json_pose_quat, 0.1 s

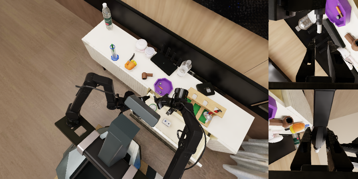R 391 -14 268, -10 71 -70, -95 13 27, 20. L 361 43 310, 85 -33 -42, -16 58 -79, 20. Camera 120 -45 1140, 25 21 -94, 64 -77 0
{"right": {"position": [0.391, -0.014, 0.268], "rotation": [0.193, -0.566, 0.726, 0.339], "gripper": 0.020}, "left": {"position": [0.361, 0.043, 0.310], "rotation": [0.407, -0.286, 0.792, -0.355], "gripper": 0.020}}

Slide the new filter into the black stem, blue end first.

{"right": {"gripper": 0.000}, "left": {"position": [0.362, 0.045, 0.310], "rotation": [0.407, -0.290, 0.789, -0.357], "gripper": 0.021}}
